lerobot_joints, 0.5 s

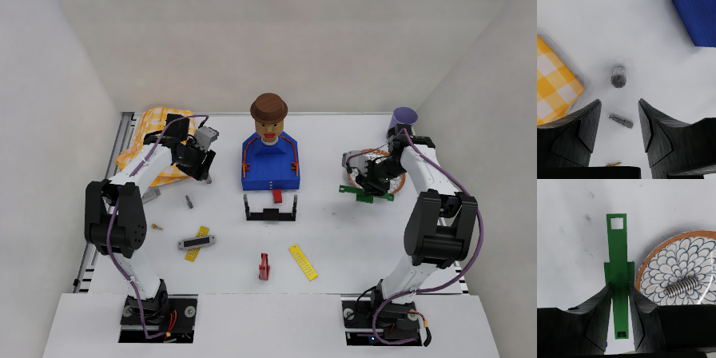R joints -6 100 80 -64 -28 -83, 340 -294 99, 12 46 -88, 98 -21 2, 20. L joints -7 105 80 -37 14 24, 414 229 89, 41 -28 -87, -56 -83 0, 49. Camera -139 -17 935, 53 2 -85, 1 -100 -2
{"right_j1.pos": -6.3, "right_j2.pos": 100.4, "right_j3.pos": 79.9, "right_j4.pos": -64.2, "right_j5.pos": -27.8, "right_j6.pos": -83.1, "right_grip.pos": 20, "left_j1.pos": -7.0, "left_j2.pos": 105.3, "left_j3.pos": 79.6, "left_j4.pos": -36.8, "left_j5.pos": 13.8, "left_j6.pos": 24.0, "left_grip.pos": 51}

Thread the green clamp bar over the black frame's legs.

{"right_j1.pos": 7.4, "right_j2.pos": 103.8, "right_j3.pos": 90.7, "right_j4.pos": -64.0, "right_j5.pos": -25.2, "right_j6.pos": -73.6, "right_grip.pos": 0, "left_j1.pos": -6.9, "left_j2.pos": 104.7, "left_j3.pos": 79.3, "left_j4.pos": -36.6, "left_j5.pos": 13.5, "left_j6.pos": 23.7, "left_grip.pos": 50}
